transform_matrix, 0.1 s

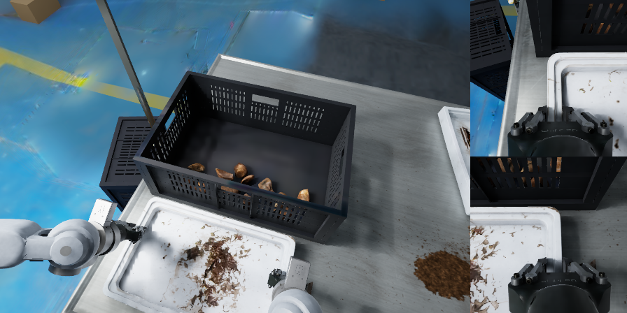R 382 -215 46, 46 1 -89, 2 -100 0, 27. L 375 231 43, 46 1 -89, 1 -100 0, 27. Camera 184 -133 869, 53 17 -83, 31 -95 0
right matrix: 0.890 0.022 0.456 0.382 0.019 -1.000 0.011 -0.215 0.456 -0.002 -0.890 0.046; gripper: 0.027
left matrix: 0.890 0.014 0.456 0.375 0.010 -1.000 0.010 0.231 0.456 -0.004 -0.890 0.043; gripper: 0.027

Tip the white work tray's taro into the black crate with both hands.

right matrix: 0.891 0.020 0.453 0.383 0.018 -1.000 0.009 -0.215 0.453 0.000 -0.891 0.039; gripper: 0.000
left matrix: 0.892 0.015 0.452 0.374 0.011 -1.000 0.011 0.231 0.452 -0.005 -0.892 0.036; gripper: 0.000
